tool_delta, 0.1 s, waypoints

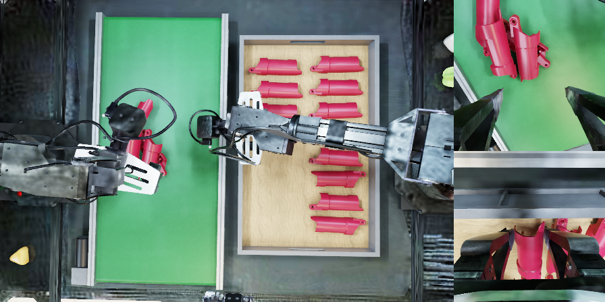R 52 852 69, 20 98 0, 2 0 100, 37. L -199 718 -9, 8 99 10, 95 -5 -32, 64. Camera 885, -3 100 3, 100 3 0

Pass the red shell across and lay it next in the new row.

R496500502500499500463 L500498506503500499499
